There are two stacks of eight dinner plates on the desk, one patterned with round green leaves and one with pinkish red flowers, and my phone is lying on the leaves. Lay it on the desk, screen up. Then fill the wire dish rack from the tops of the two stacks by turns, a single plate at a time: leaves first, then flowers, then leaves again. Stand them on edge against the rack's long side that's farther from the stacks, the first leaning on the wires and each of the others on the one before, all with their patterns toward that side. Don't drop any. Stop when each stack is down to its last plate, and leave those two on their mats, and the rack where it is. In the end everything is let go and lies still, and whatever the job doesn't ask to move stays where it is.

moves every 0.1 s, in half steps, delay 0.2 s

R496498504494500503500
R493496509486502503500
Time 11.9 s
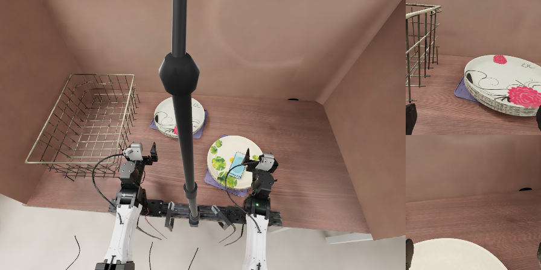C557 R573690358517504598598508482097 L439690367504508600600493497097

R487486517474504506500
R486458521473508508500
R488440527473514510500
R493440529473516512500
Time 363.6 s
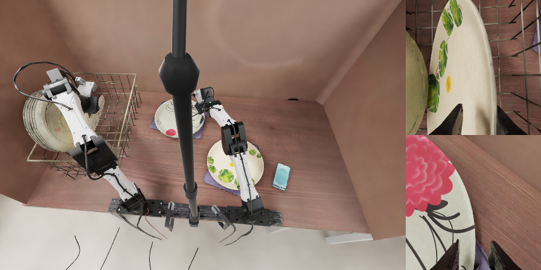C557 R505723456474569567583481552021 L386664395495588547600507497026

L422478503491506555510
L420482501489506555515
L417484497487506555511
L417488493485504554515
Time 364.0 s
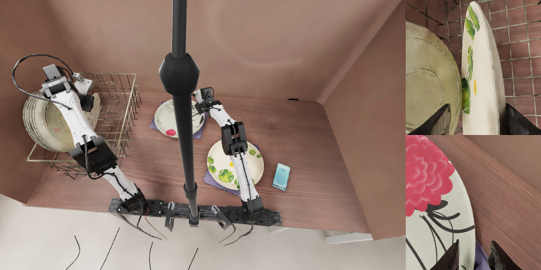C557 R505723456474569567583481552021 L377659397477584549595530493045

L419494489481504552510
L420496485480502550515
L422500481478500548511
L426496479478500546515
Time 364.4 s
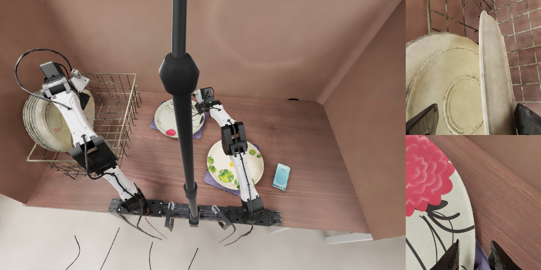C557 R505723456474569567583481552021 L366655400458575551584553489065

L432480482482502546510
L438478483484502544512
L444478483486502541508
L464482483487500529500
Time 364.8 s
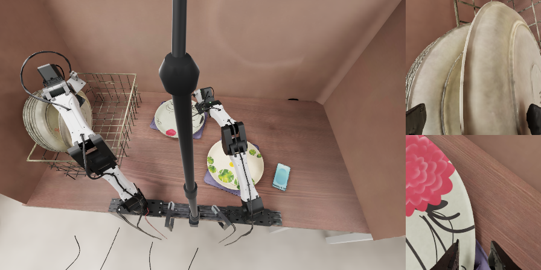C557 R505723456474569567583481552021 L355655400443567548570570485083

L472482480488500527500
L470476485493502531500
L478480482492500525500
L482480480492500523500
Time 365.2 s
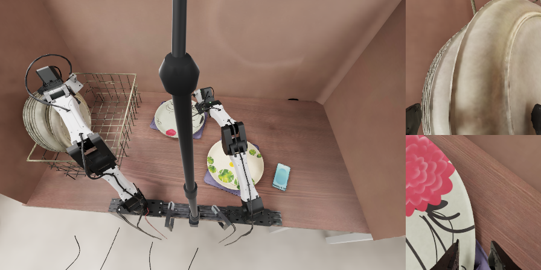C557 R505723456474569567583481552021 L348654401435559547558579480089

L482472482496498522500
L484472481496498520500
L484474479496498520500
L484474481498498520500
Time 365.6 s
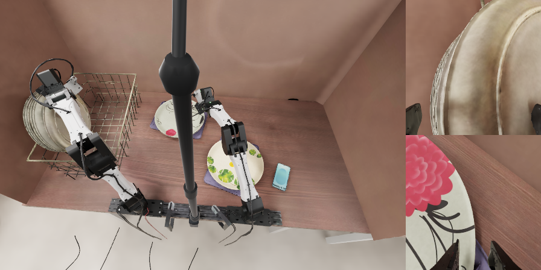C557 R505723456474569567583481552021 L344655401430554547550584477089

L488476481498498518500
L492476481497498516500
L492476483497498514500
L494474482499498512500
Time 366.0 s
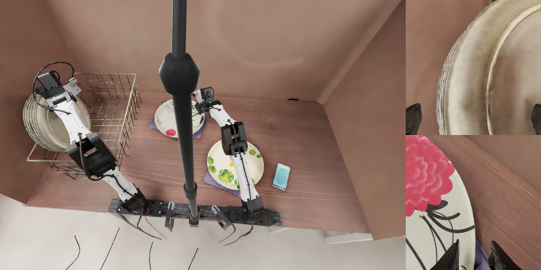C557 R505723456474569567583481552021 L341655401427550547543587476089

L498474482499496510500
L500474482501496508500
L503474484501496508500
L503472484503496508500
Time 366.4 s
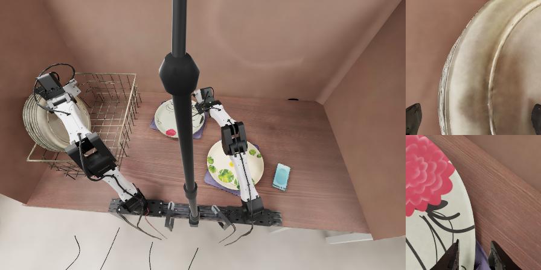C557 R505723456474569567583481552021 L340655401426548547541588474089

L503472484503496506500
L503474488503496506500
L501484492
L500496496
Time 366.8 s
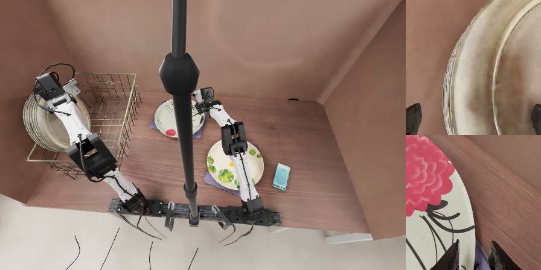C557 R505723456474569567583481552021 L341653400425546547539589475089

hold
L500504502
L500504502
hold
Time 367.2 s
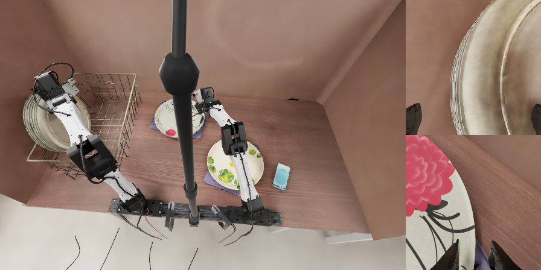C557 R505723456474569567583481552021 L341651399424545546538589476089

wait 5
R500514500 L517500492
R498528500 L533498483
R500536498 L570490472500508500500
R501546492 L599478465502516500500
R503550488494500499500 L621476481502532500500
R505552486492500497500 L624482497500544500500
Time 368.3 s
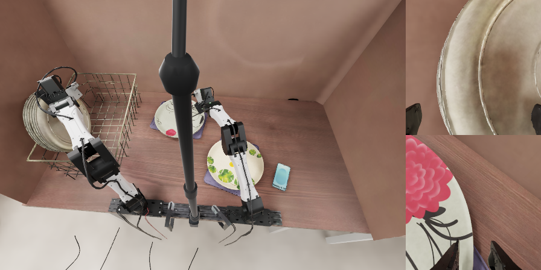C557 R504723458473567569584480551021 L346654394425547546539588474089

R505550484490500497500 L623500511496554496500
R505542484492500497500 L626516519493560493500
R496540478492500499500 L631516522493564493500
R488540475494500499500 L635512522493566495500
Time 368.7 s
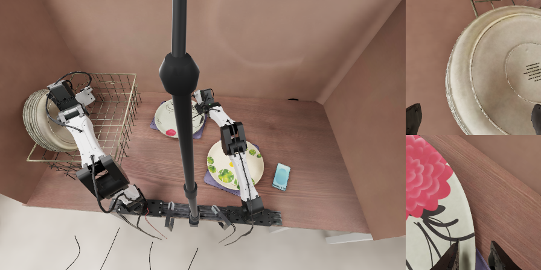C557 R504726458473567569584480551021 L364649390433545559532589468089

R479536470492500499500 L636508520495566494500
R473528468492500501500 L636508518495566494500
R473524466485502509500 L638510516495566494500
R466524461480500520500 L638512514495566494500
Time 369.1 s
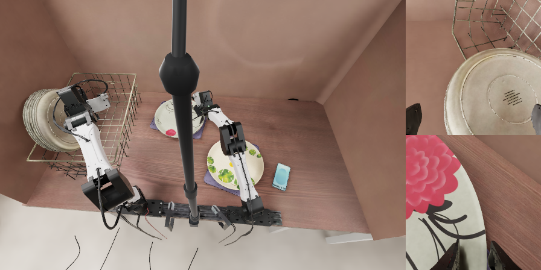C557 R503729457474567570584480551021 L383650391454549574523587457089

R460522457473498533500 L642520511495564492500
R454524454466494543500 L643526509495564492500
R447522451464492545500 L649544505493564493494
R448520453466492543500 L651554500493564493494
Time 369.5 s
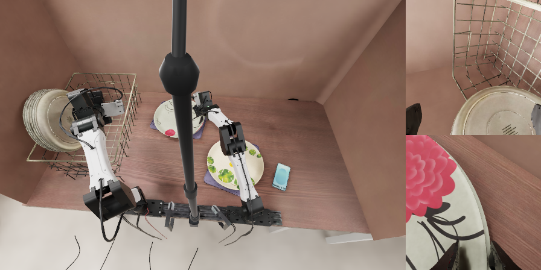C557 R501729456471567568586487549021 L402652392479551584510586450089

R450518456475492532500 L652578494493560493487
R450516458482494522500 L648592491495556494490
R450516458485494513500 L635612486495546494483
R446518455487494509500 L621626483495538494488
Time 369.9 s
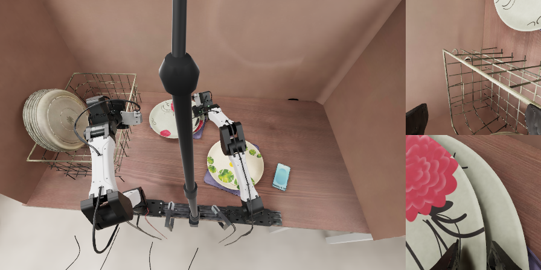C557 R497730452460569561587507549021 L424662391505553585496585447076

R443518451489494507500 L607638480493530495482
R448516453490494505500 L598642477491524493487
R464514459490496503500 L575642481489516493487
R479514464490496501500 L557640487490510495493
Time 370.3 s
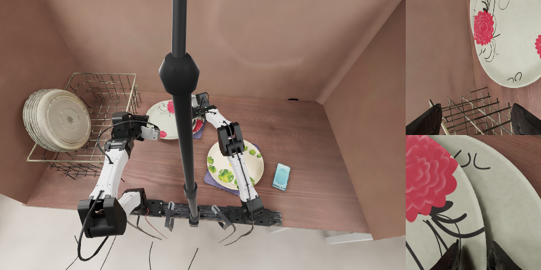C557 R490730450457568559586511550021 L444682389524552582485585450053

R498504474490496501521 L530632495488504495495
R510496481490496501521 L514632499484502497500
R511474487494498503512 L502612500486500497500
R507452493 L500596500486500497500
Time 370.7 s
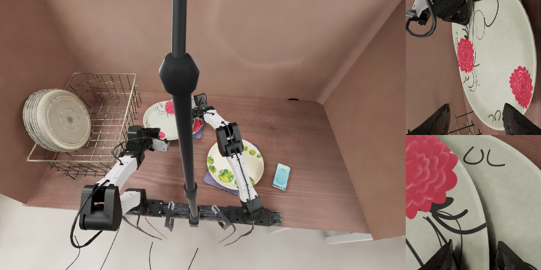C557 R488732448456569557585513551037 L452702389530551581482586453043

R527432484 L500576498488500497500
R548414476 L498562498490500497500
R573400467 L498542496492500497500
R591392466506498503500 L499530494490502497500
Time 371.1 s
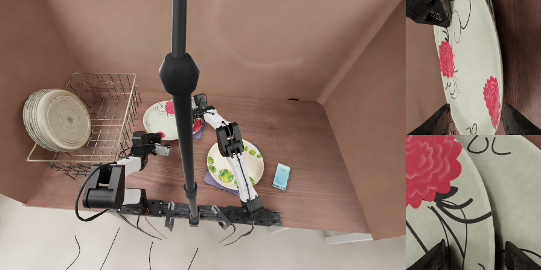C557 R489731445456572554585514551044 L452715390530552580482585451042

R607402460506498503491 L503520494492502497500
R612420452506496503491 L506516495494502497500
R615438441504496504488 L506516495494504497500
R615448437504494502493 L506516495494504497500
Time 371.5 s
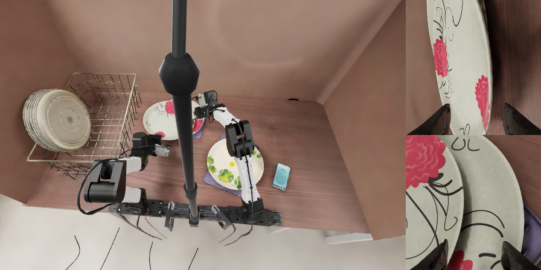C557 R504721440456572555586515549038 L451718390529553580483585450042

R613448436504494502489 L506514495494502497500
R611444436506494503492 L504506498
R572452453508492503500 L504504498
R533460469508492503500
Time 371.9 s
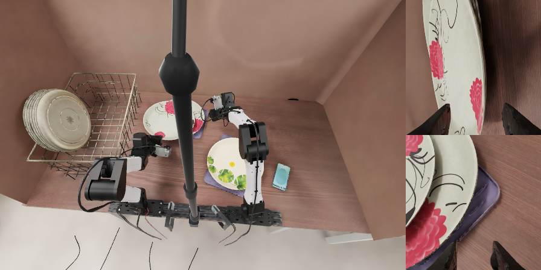C557 R523716431457572554586515548023 L452719389530555578483584448042

R504474478506492503500
R494482476502492504500
R496478480502494504500
R498476480502496502500
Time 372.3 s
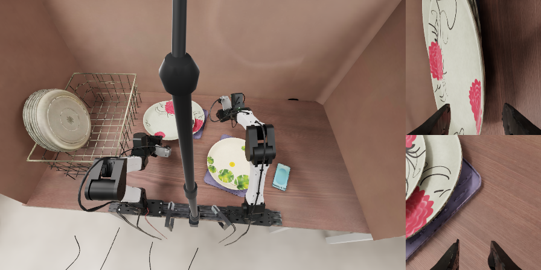C557 R531714429456571555586515549021 L452719389531555578483584448042

R499478484
R499484490
R501496494
R502506496
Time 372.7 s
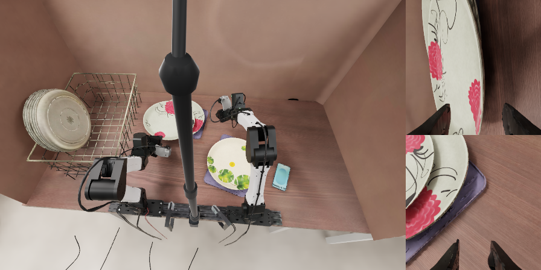C557 R530710428455569556585515551021 L452720389531555578483584448042

R502508496
R500504500
hold
hold
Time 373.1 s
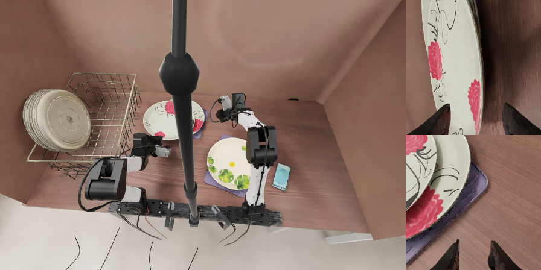C557 R530710427454570555585515551021 L452720389531555578484583447042

hold
L504508518
L507518534
L508518547
L511508559508500501500
L514502565510500503500
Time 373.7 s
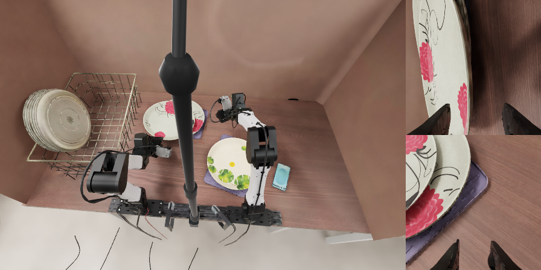C557 R530710427454570555585515551021 L452724390531558576484582445042

L514508563508498503500
L508500545506498501500
L503490530506498501500
L500472520508498501460
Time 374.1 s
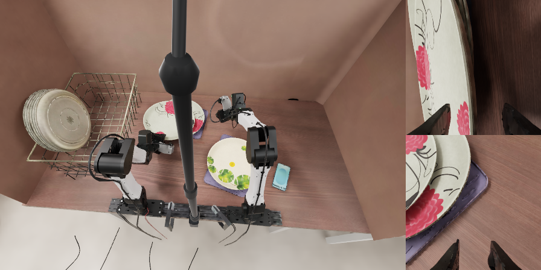C557 R530710427454570555585515551021 L454728397532557576483582445042

L499460516508498501460
L499460516508498501482
L498490498
L498460500
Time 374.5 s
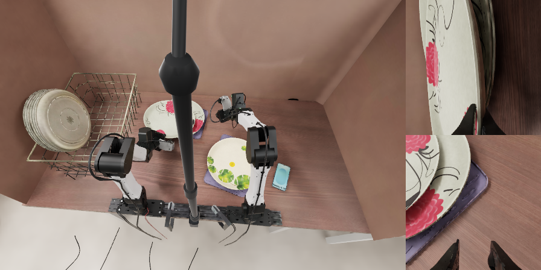C557 R530710427454570555585515551021 L455725400532554578485584448003

L498424500503500506500
L499392506507500505498
L499376516512500505498
L502390526518502504498
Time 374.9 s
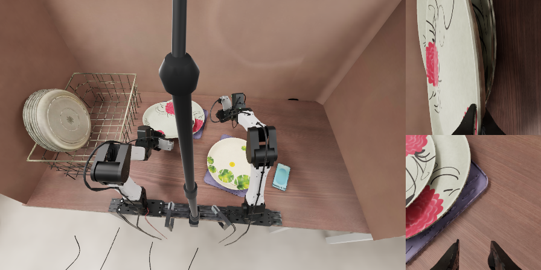C557 R530710427454570555585515551021 L454721398531559574485580442003

L503406534526502504498
L505420538528502503498
L505428534524502504498
L505428534524502504498
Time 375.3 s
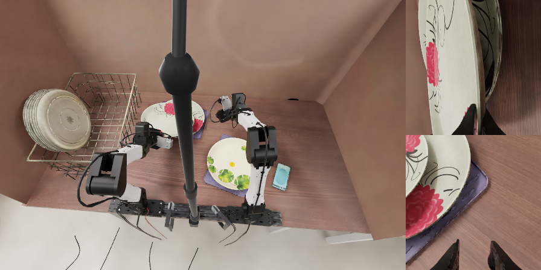C557 R530710427454570555585515551021 L454716396531563572485577438003

L505426534524502504498
L505436530522502502498
L502458520516502503498
L501484508506502501498
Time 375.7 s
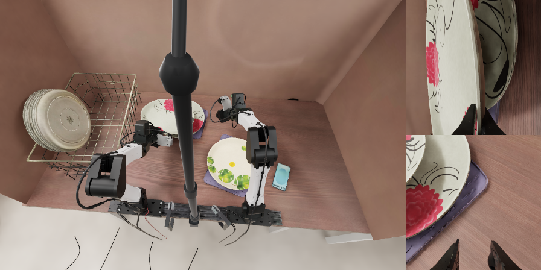C557 R530710427454570555585515551021 L454711398530559575484581443003

hold
hold
hold
R519500486500500496500 L504478498500496500498
